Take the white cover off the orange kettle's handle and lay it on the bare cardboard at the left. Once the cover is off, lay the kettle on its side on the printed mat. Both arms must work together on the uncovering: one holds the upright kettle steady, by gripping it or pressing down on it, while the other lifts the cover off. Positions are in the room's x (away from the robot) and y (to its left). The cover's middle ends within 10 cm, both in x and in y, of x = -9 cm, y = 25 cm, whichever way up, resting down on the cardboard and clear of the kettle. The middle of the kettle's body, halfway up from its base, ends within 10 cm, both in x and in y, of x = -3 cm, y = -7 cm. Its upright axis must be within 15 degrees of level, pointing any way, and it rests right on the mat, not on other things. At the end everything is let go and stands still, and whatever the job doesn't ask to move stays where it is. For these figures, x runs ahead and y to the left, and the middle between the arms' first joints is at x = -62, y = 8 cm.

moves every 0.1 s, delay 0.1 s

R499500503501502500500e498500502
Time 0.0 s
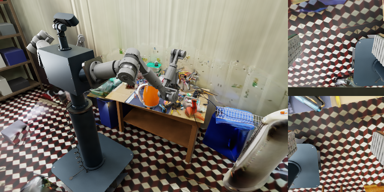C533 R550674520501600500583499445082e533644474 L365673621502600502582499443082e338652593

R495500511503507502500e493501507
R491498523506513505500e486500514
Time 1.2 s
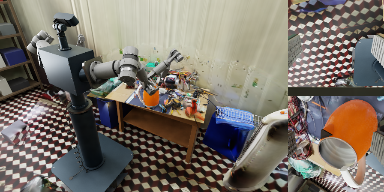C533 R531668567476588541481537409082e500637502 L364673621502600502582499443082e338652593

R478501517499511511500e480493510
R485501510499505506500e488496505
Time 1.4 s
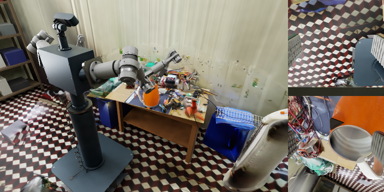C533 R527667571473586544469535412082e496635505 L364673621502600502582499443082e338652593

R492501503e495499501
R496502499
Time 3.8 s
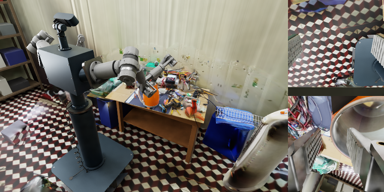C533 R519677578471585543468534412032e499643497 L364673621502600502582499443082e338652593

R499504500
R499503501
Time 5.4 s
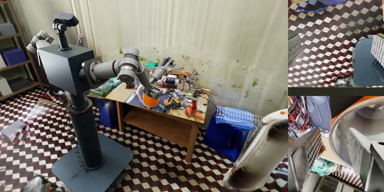C533 R518681580471585543469534411021e507646492 L364673621502600502582499443082e338652593

R500500500499500500480
R500500500500500500492
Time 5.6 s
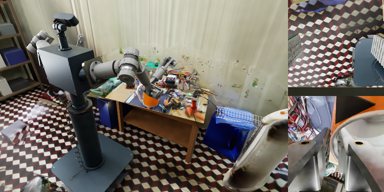C533 R519681580471586543468533411008e508646491 L364673621502600502582499443082e338652593

R500500500500500500493
R499500500500500500493
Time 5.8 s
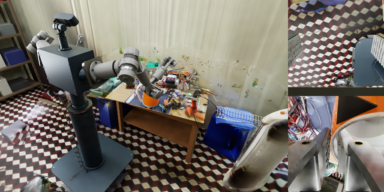C533 R519681580471585543468534411008e508646491 L364673621502600502582499443082e338652593

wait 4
L505501500e501500499
L518502502503501499500e505500498
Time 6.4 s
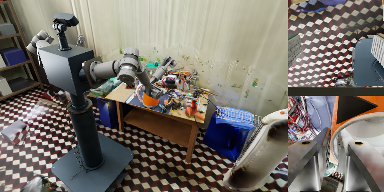C533 R519681580471585543468534411008e507646491 L365673621502600502582500443082e339652592

L534503504506503497500e509500496
L551504503507505495500e513500494
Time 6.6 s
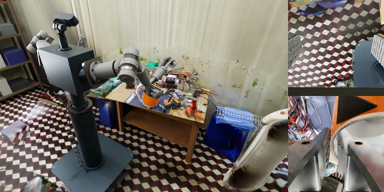C533 R519681580471585543468534411008e507646491 L372674622505600506581500441082e340652592

L566504500509506494500e517499493
L577503495511507492500e521499490
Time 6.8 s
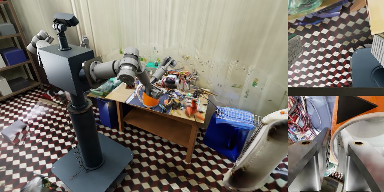C533 R519681580471585543468534411008e507646491 L387675623510599513578500438082e344652590

L587501487512509490500e523499488
L595499478512511489500e524497487
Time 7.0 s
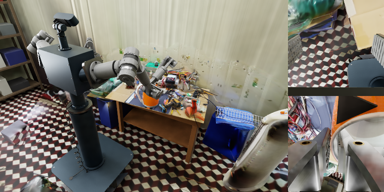C533 R519681580471585543468534411008e507646491 L407675621519596521574500433082e348652588

L598496467512513488500e526497486
L598493457512515487500e525497484
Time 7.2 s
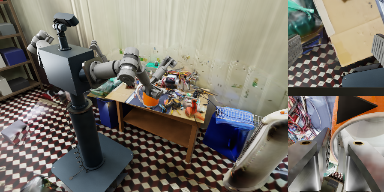C533 R519681580471585543468534411008e507646491 L429674614531591528567499426082e354651585

L595491446512516486500e524496483
L588489436510517485500e522496483
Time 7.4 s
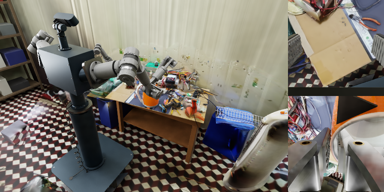C533 R519681580471585543468534411008e507646491 L450672603544584531558500419082e359650581

L578489429508517486500e521496483
L566489428507516487500e519496484
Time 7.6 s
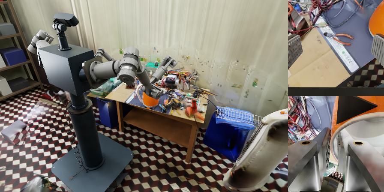C533 R519681580471585543468534411008e507646491 L468669588558576530547499412082e364649577

L553490432506515489500e516496486
L538493441505513492500e513497488
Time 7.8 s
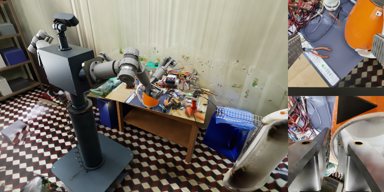C533 R519681580471585543468534411008e507646491 L480667573567569526536499407082e367649574

L526494454503510494500e509498491
L514497473501506496500e505499495
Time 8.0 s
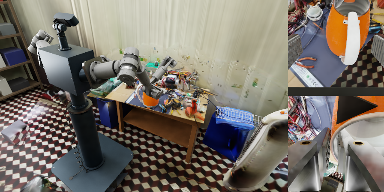C533 R519681580471585543468534411008e507646491 L486666562573565522528500404082e369648572

L505499490e501500498
hold
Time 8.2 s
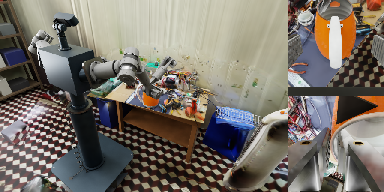C533 R519681580471585543468534411008e507646491 L488665559574564520526500403082e370648572

hold
hold
